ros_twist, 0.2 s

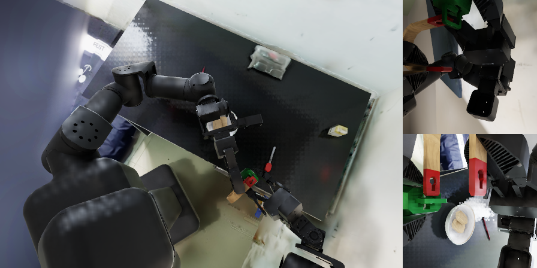R 367 -51 124, -16 84 -52, 98 21 4, 40. L 305 -53 225, -23 -97 2, -4 3 100, 6. Camera 228 19 808, 11 19 -98, 87 -49 0

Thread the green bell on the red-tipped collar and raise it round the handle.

right_twist: {linear: {x: 0.000, y: 0.000, z: 0.000}, angular: {x: 0.00, y: 0.00, z: 0.00}}
right_gripper: {position: 0.000}
left_twist: {linear: {x: 0.040, y: 0.009, z: 0.000}, angular: {x: 0.00, y: 0.00, z: 0.00}}
left_gripper: {position: 0.000}
